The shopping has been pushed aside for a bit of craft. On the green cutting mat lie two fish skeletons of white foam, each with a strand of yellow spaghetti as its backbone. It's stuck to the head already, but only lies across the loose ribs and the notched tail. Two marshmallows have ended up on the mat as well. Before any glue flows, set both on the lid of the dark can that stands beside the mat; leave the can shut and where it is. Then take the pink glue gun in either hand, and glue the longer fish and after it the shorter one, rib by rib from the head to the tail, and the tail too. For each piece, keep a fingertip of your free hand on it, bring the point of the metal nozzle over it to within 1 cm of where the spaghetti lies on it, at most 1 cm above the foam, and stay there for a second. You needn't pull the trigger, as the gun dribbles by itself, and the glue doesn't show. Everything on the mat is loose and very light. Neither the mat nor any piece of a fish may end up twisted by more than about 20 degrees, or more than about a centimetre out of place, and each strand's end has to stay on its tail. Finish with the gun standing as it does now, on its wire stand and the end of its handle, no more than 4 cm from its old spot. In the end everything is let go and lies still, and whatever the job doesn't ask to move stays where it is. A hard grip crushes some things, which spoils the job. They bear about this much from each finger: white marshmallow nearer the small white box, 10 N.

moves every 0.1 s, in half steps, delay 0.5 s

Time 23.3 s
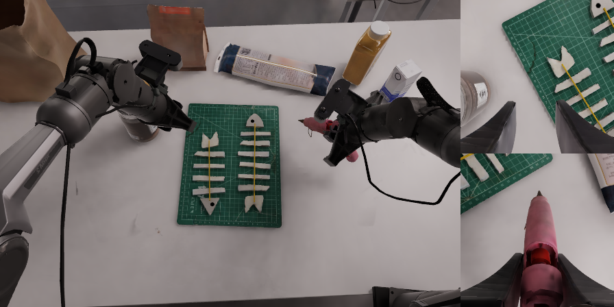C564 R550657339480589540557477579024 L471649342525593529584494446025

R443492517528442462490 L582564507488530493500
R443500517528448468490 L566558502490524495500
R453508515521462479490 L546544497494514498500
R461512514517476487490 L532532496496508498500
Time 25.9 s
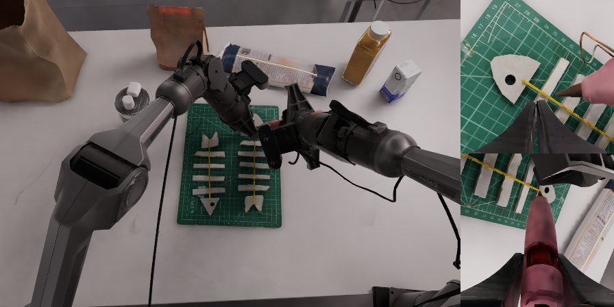C564 R529657344485580558471441575023 L508677350540591501551478417000

R502512498 L494512496
R502510498 L494512496
R502510500 L492512496
R502508500 L492512496
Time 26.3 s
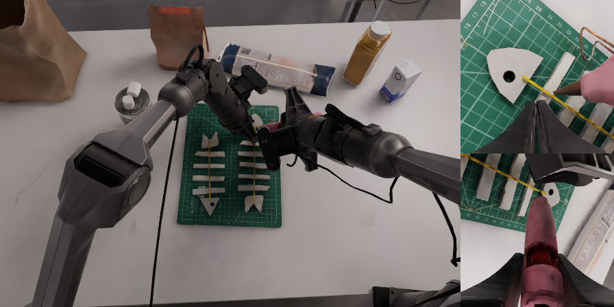C564 R528659344485580558471440575023 L507681350539592499551477417000

R502506500 L494512496
R500502500 L494510496
L494510498
L496510498
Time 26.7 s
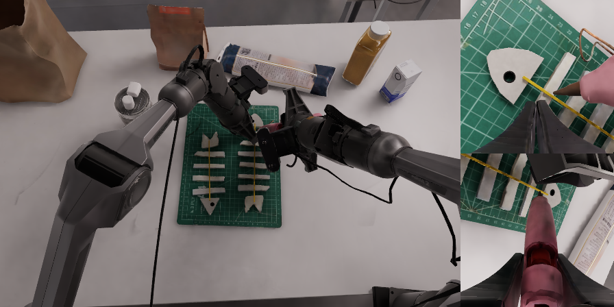C564 R528660344485580558471441575023 L507681350539592499551477417000

L496508498
L496508498
L496508498
L496508498
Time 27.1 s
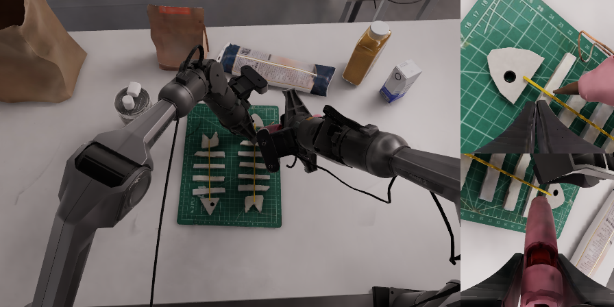C564 R528661344485581557471441575023 L507681350539592499552477418000

L498506498
L498506498
L498506498
L498506498
L498506498
L498504498
L498504498
L498504498
L498504498
L498504498
L498504498
L498504498
L498504498
hold
R504478500 L504466504506500496500
R508456500 L507428510512500493500
R508450498502500502490 L507410510517500491500
R506448496 L513394513519500487500
R505468488 L516400505519500485500
R505482480 L514416497517500487500
R502504472 L513454489511500491500
R500522466498502500490 L513484485506500492500
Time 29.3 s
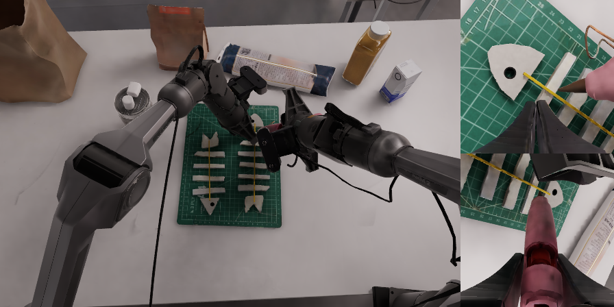C564 R528658344485581557469442575023 L506680349538592499552478418000

R499532474 L515500491502500494500
R495530484500500500490 L514504497502500494500
R492528494 L518502505502500492500
R494528496 L516510507500500494500
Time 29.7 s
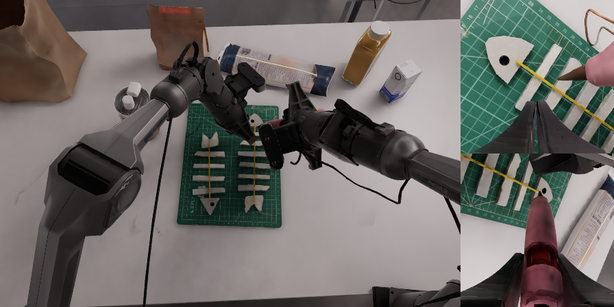C564 R528654342484580558471440575023 L505675347538592501552479417000

R496520498 L514506507502500494500
R498510498 L514504507502500494500
R498504498 L514504507
R498504496 L514504507
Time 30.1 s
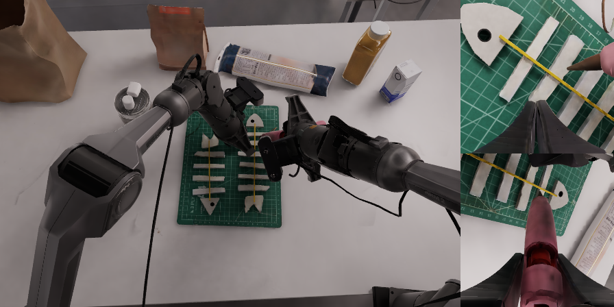C564 R529658338486581557471441576023 L504681342536593497553477418000

R500504496 L514504507
R500504496 L514504507
R500504498 L514504507
L514502507
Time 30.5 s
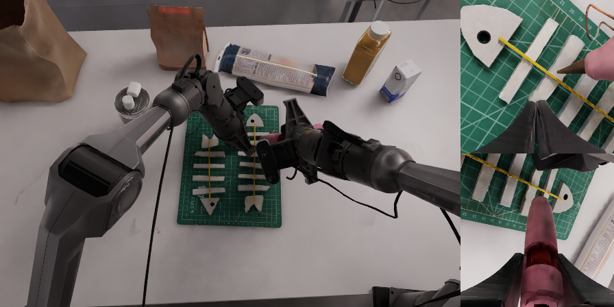C564 R528661338486581557471441576023 L504681343536593497552477418000

L514502507
L514504507
L514504507
L514502507
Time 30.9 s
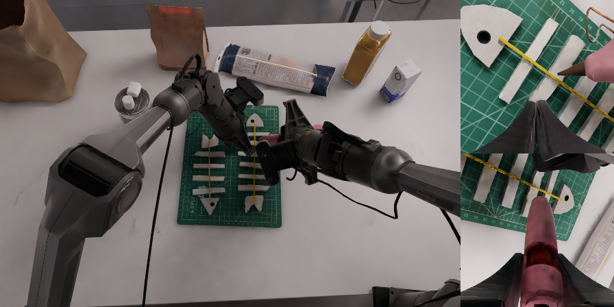C564 R528661338485581557471441576023 L504681343536593497552477418000

L514502507
L514504507
L514502507
L514502507
L514504507
L514504507
L514502507
L514502507
R502478500 L519466513509500490500
R506456498 L523430519517500487500
R506448496502500500490 L525414519519500485500
R506446498504502502490 L527400518521500483500
R503464488 L529404510521500483500
R501480478 L528420500519500483500
R500500470 L527454487513500489500
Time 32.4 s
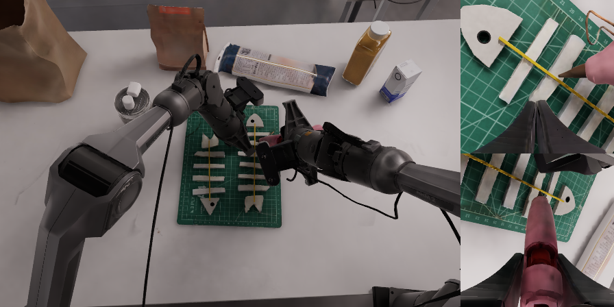C564 R528661337485581557470442575023 L504681343536593497552477418000

R500518464496502498490 L525480481507500490500
R499528474 L521496487502498492500
R499528484 L518504497500498494500
R498526494 L518506507502498494500
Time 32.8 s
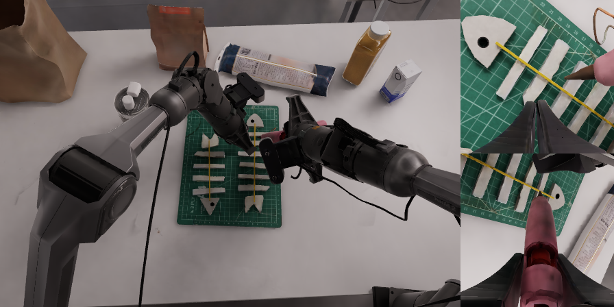C564 R528655336484580558471440575023 L504676342538593500552479417000

R496524498 L516514507500498496500
R496514500 L516510507
R496506500 L516508509
L516508509
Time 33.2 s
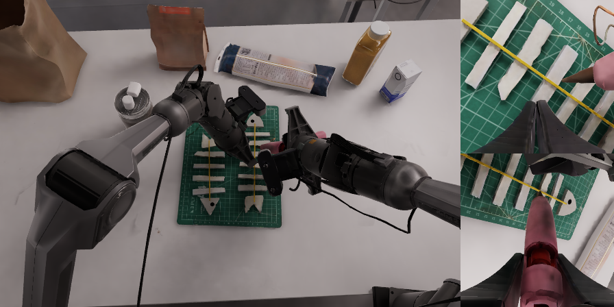C564 R528658331485581557471442576023 L504680336536593497552477418000

L516508507
L516508507
L516508509
L516508509
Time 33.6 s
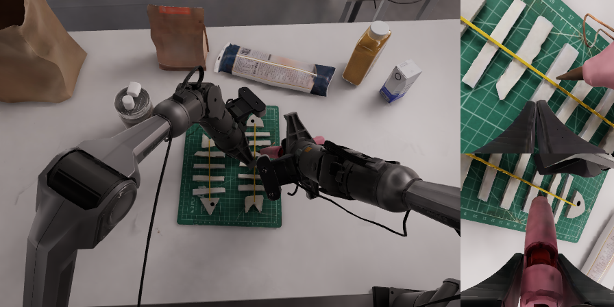C564 R528661331485581557471441576023 L504681336536593497552477418000

L516508507
L516508507
L516508507
L516508507
L516508507
L516508507
L516508507
L516508507
L516508507
L516508507
L516508507
R502480500 L521472513509498490500
R504458500 L525436521515498487500
R504450498502500500490 L527422520519498483500
R504450496504502504490 L529408520521498481500
R501468486 L529412510519500483500
R499484478 L530422502517500483500
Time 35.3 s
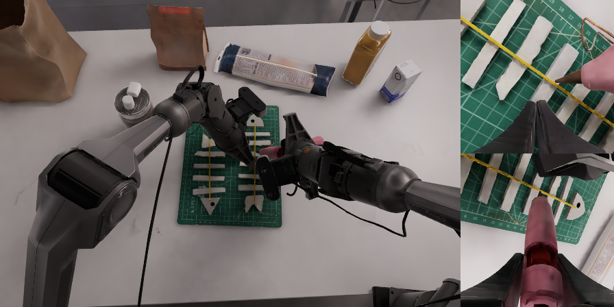C564 R527661331485581557471441576023 L505681336536593497552477418000

R500504470500502500490 L527454489511500487500
R504520466498502496490 L525480485507498490500
R505528474 L521496491504498494500
R505530486 L518504499502498494500
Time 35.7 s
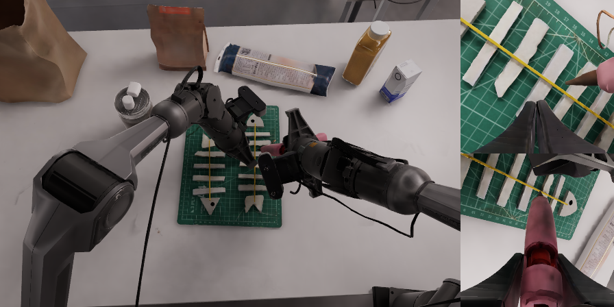C564 R528656330485581557470441575023 L505678336537593499552478417000

R502528496 L516508505500498496500
R498524498 L514514507498498496500
R498514500 L514512507
R498506500 L514510507
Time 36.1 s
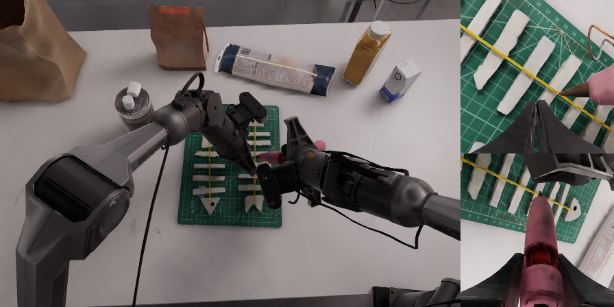C564 R527657325484581557471441575023 L505679331537593498552478417000

L510510507
L510510507
L510510505
L510510505
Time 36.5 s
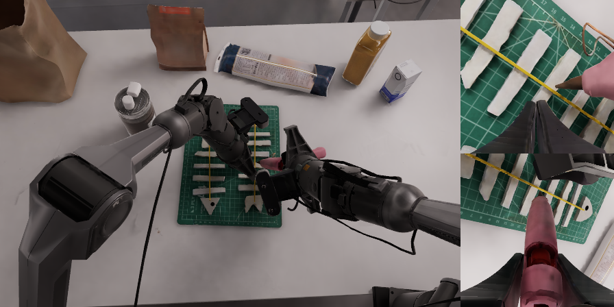C564 R527661324486581558471441575023 L506681330537593497552477417000

L510510505
L510510507
L510510505
L510510505
L510510507
L510510507
L510510505
L510510505
L510510505
L510510505
L510510505
L510510507
R502480498 L515472513508498492500
R504458498 L521436519515498487500
R506452496500500502490 L523420517519498485500
R504450496 L523404517521500483500
R503468488 L526410507519500483500
R501480480 L524422499517498483500
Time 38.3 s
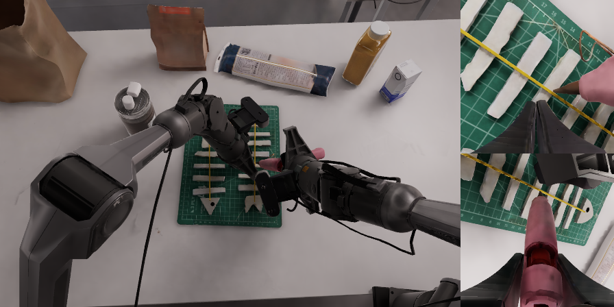C564 R527661324485580558470441575023 L506681330537593497552477418000

R500498472 L521456487511498489500
R500512466 L519482481506498492500
R503524476498504498490 L517498487502498494500
R503526488 L516506495500498494500
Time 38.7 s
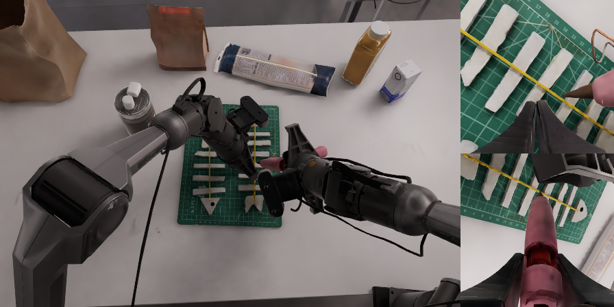C564 R527656323484581557470442575023 L506677329538592499552478417000

R500524496 L516510505500498496500
R498524498 L514514509500498496500
R496514500 L514512509
R496506500 L516508509
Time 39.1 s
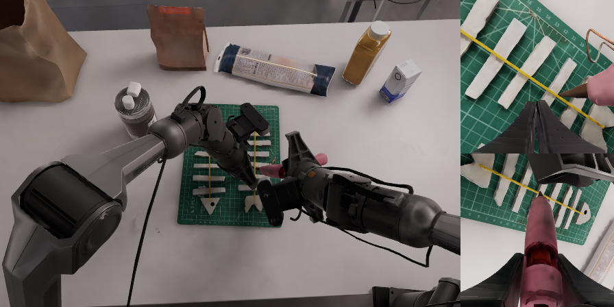C564 R527657318484581557471442576023 L505678324537593499551478417000

L514508509
L514508509
L514508509
L514508509
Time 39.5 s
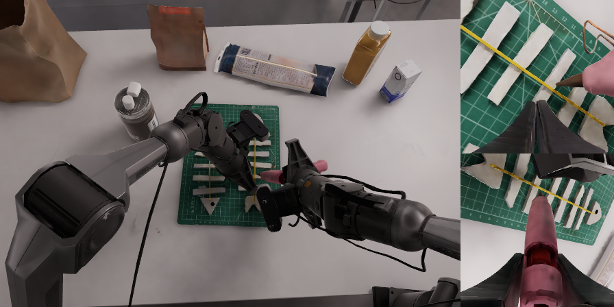C564 R527661317486581557471442576023 L505681322537593497552477418000

L514508509
L514510509
L514510509
L514508509
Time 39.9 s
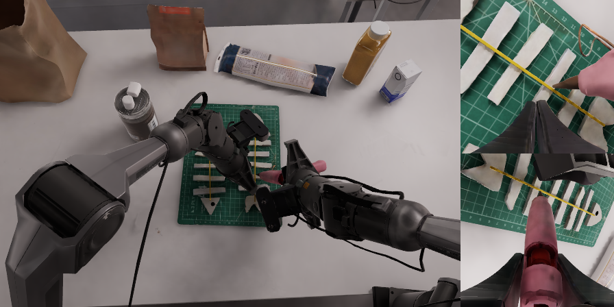C564 R527661317486581557471442576023 L505681322537593497552477418000

L514508509
L514508509
L514508509
L514508509
L514508509
L514508509
L514510509
L514508509
R502478500 L519472515509498490500
R506458498 L525436521515498485500
R506452496502498500490 L527424522517498483500
R504454496504502502490 L529410520521498481500
R503472488 L529416510519498481500
R499484480 L528428502517498483500
R499498474 L525458491511498489500
R502512470498502500490 L521480485507498490500
R503522480 L519496491502498494500
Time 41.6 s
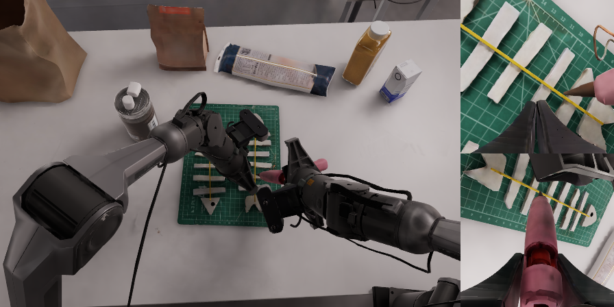C564 R527657316485581556470442575023 L505679322537593498552477417000

R503528490 L516506497500498496500
R502526498 L516510505498496496500
R500524500 L514516507498496498500
R498514500 L514514507
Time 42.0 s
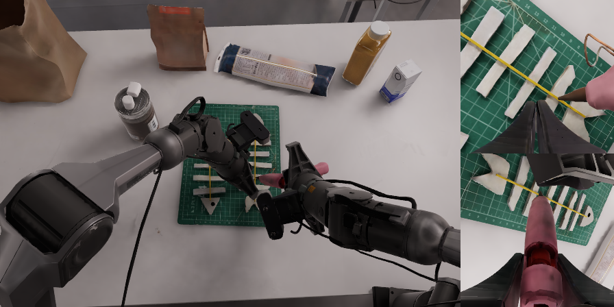C564 R526656313484581557470441575023 L506677319538592500551479417000

R498506500 L514510507
L514510507
L512510507
L512510507
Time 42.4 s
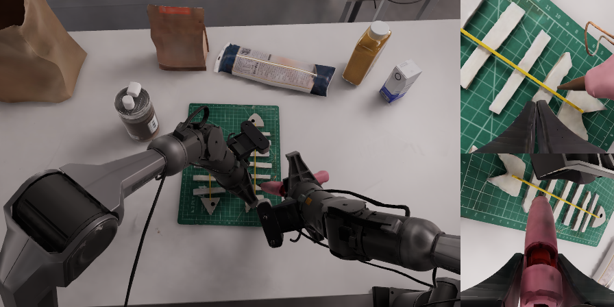C564 R527660311486581557471442576023 L505681316537593498551478417000

L512510507
L512510507
L512510507
L512510507
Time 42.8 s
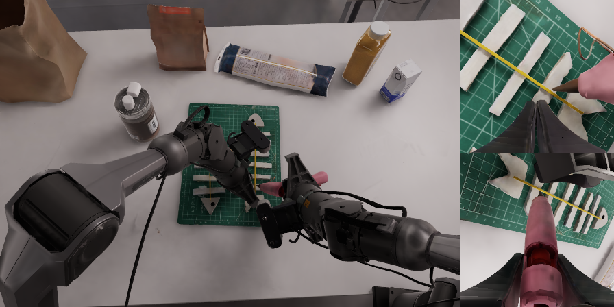C564 R527661311485581557471441576023 L505681316537593497551477417000

L512510507
L512510507
L512510507
L512510507
L512510507
L512510507
L512510507
L512510507
L512510507
R504480500 L519474513507496490500
R508460500 L525438521515498485500
R510454499 L527424518517498483500
R508456496502502502490 L529410516519498479500
R507472486 L532414504519496479500
R503484476 L533428492517496481500
R500500468 L527462480511498487500
R500514464498504500490 L524484471504498492500
R501522474 L519502481500496494500
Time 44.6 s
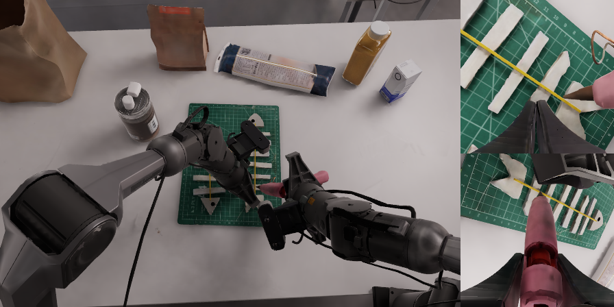C564 R527658309484581556469442575023 L505679316537593498551478417000

R499526486 L517510491498494496500
R500526496 L514514503498494498500
R500524500 L514516507498494498500
R500514502 L514514507
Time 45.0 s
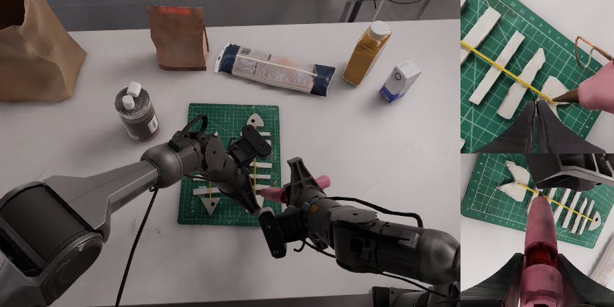C564 R526656305483581556470441575023 L506677311539592500550479416000

R498506502 L514510507
L514510507
L514510507
L512510507
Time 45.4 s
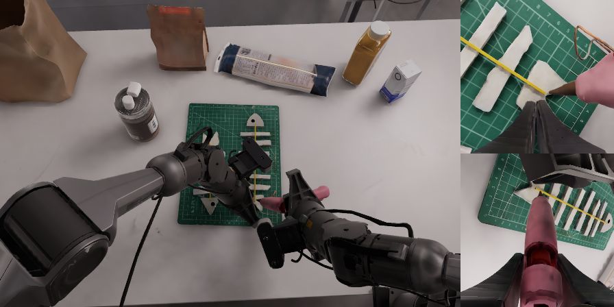C564 R527661303485581557470442576023 L506681307537593498551478417000

L512510507
L512510507
L512510507
L512510507
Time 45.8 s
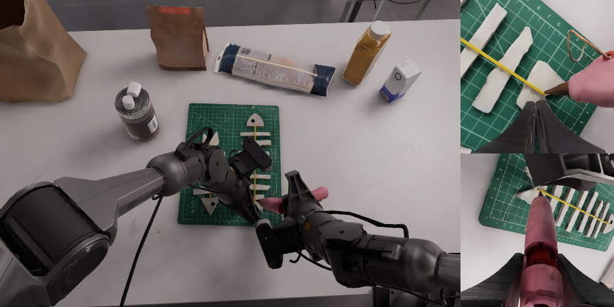C564 R526662303485581557470441576023 L506681307537593498551477417000

L512510507
L512510507
L512510507
L512510507
L512510507
L512510507
L512510507
L512510507
L512510507
R506478500 L519476513506496492500
R510454499 L527442522513496485500
R508450498 L527432522515496483500
R508458502 L527422524517498481500
R494468508 L514406531521498479500
R479470511 L500398538523498477500
R447480519 L463418546521498483500
R421496524 L431442552517496487500
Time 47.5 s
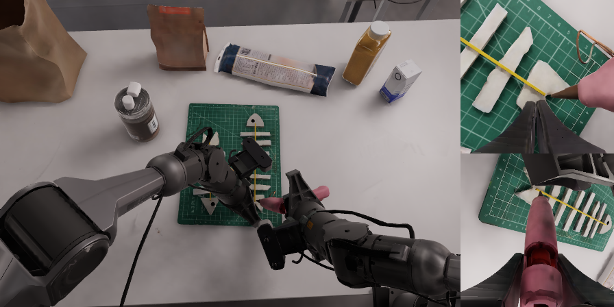C564 R527659302484581556469442575023 L506681307537593498551477417000

R404508527 L409472551510496493500
R396512526 L401490544506498498500
R413512521 L422498536502500498500
R431514518 L442504527500500498500
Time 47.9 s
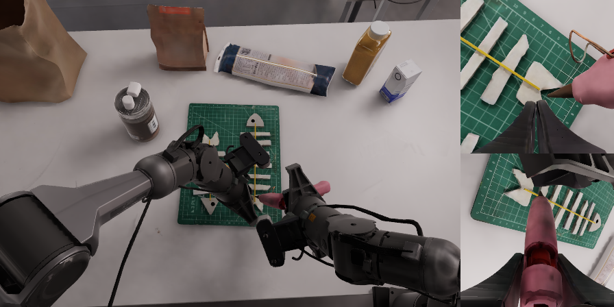C564 R525654303484581557469441575023 L504674308541591502550480416000

R461506512 L475492523
R482498507 L497480520504498494500
R492492504 L511470521506498492500
R496490502 L513468521509498490500
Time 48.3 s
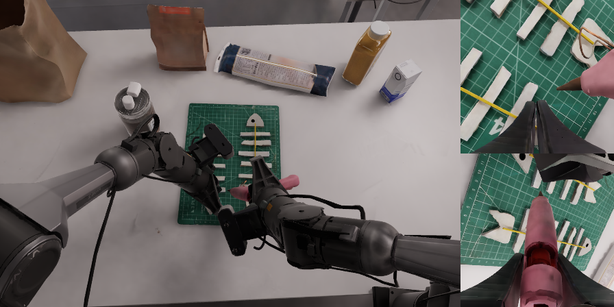C564 R509657307485582556469442576023 L487676313539592503552481416000

R496490502 L515468523508498492500
R498492502 L515466523510498493500
R498494502 L513470521508498492500
L509476517506498494500
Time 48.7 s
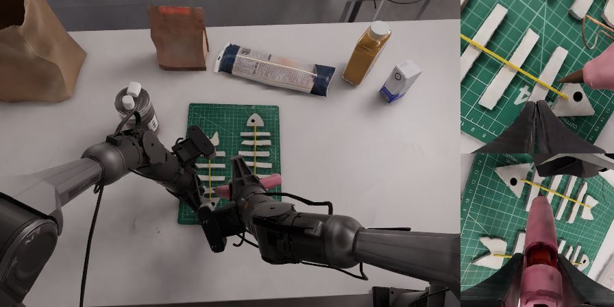C564 R503659309485582556469443576023 L480679314538593500552479417000

L507482510504498496500
L502490506
L500496502
hold
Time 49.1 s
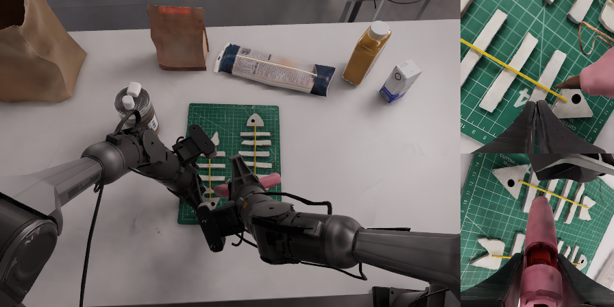C564 R503658309485581556470442576023 L481678314539592501551479417000

hold
hold
L500504500
R502498500 L498508500
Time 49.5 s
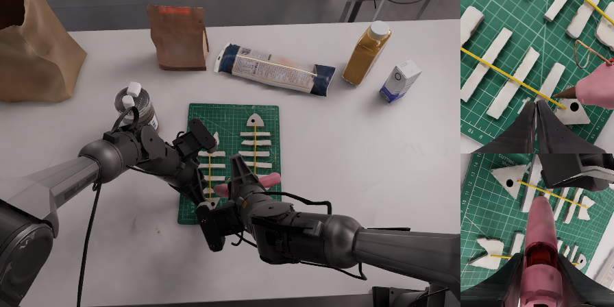C564 R503658309485581556470442576023 L482676316541591503551480416000

R500504500 L498516498496500502500
R498508500 L496524496494500504500
R498514500 L494532492492500504500
R496520498 L493536490490500505500
R498524498 L491538489490500505500
R500524496 L491538487490500505500
R500520496 L490528491494500504500
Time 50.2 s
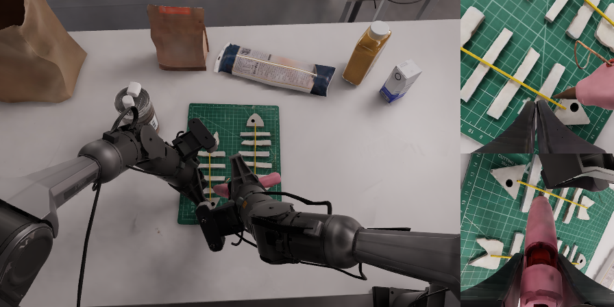C564 R503658309485581557470442576023 L482676316541591503552480417000

R500518494 L494520494
R502516494 L494520492
R502516494 L494520492496502504500
R502516494 L494520492496502504500
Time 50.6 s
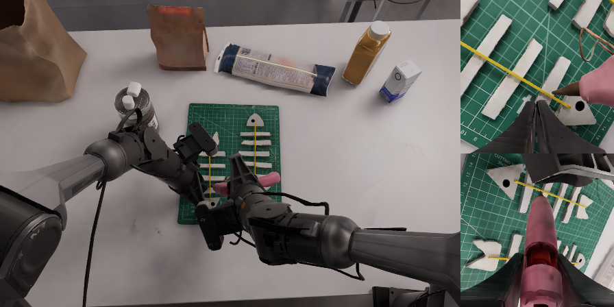C564 R502659310485580558471441575023 L482680315539592500552477418000

R502512496 L494520492496502504500
R500506498 L494518492
L494516494
L494516494
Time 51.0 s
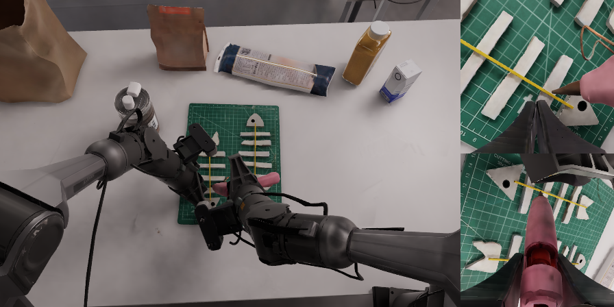C564 R502659310485580558471441575023 L482680315539592499553477418000

L494516492
L494516494
L494516494
L494516492
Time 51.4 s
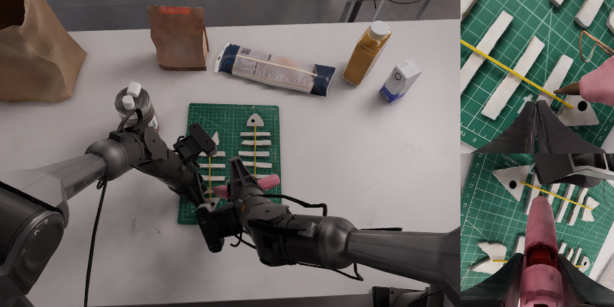C564 R503661309485581557470442576023 L482680315539592499552477418000

L494516494
L494516494
L494516492
L494516492
R504480498 L500482502506500498500
R508462498 L505448512514500493500
R508458502 L507444516516502493500
R506462506 L507440522518502493500
R503474520 L504458530512500495500
R502486530 L502470538510500497500
R502494540 L500482540506500498500
R500502540 L496496538500502502500
R498514532 L495518522494502504500
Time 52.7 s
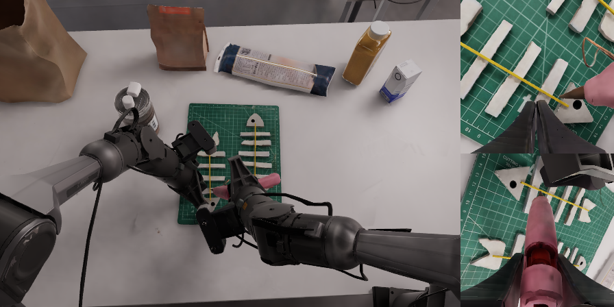C564 R503658309484581556468442575023 L482677316541591502552479417000

R493520522 L494532508490502505500
R491520514 L490542495488500505500
R491520512 L490542491488500505500
R496512508 L494522496492500504500
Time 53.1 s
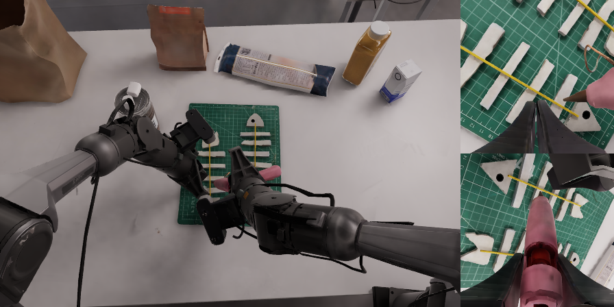C564 R503657313485581556468442575023 L482674321542590506552481417000

R500506506 L496514498
R504500506 L496514498
R504498504 L496512498
R504500504 L496514498
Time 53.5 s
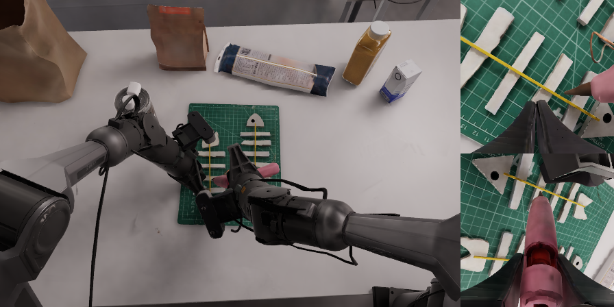C564 R502660315486582556468443576023 L481680322540592500552477418000

R504500504 L494514496
R502498504 L494514498
L496514498
L496514496
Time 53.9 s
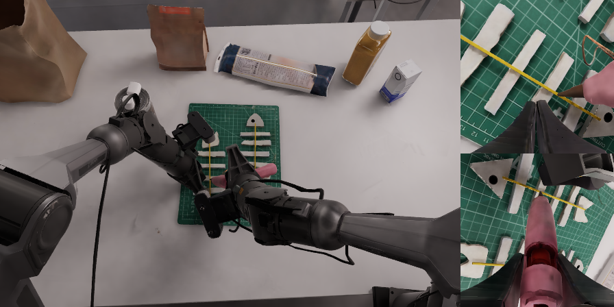C564 R502662315485581556469442575023 L481681322540592498552476418000

L496512496
L494514498
L494514498
L496512496
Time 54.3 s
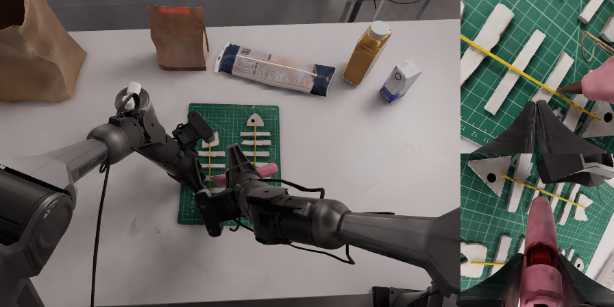C564 R502662316485581556470442576023 L481681322540592498552476418000

L496514496
L496514496
L494514498
L494514498
L494514498
L496514496
L496514496
R504480500 L500480506508500500500
R506460500 L505446516516500495500
R506458502 L505440520518500495500
R506466506 L507440522518500495500
R507482516502502498490 L504456528514500497500
R505492526 L504468536510500499500
R502500534 L502478542506500500500
R500506538 L500492542
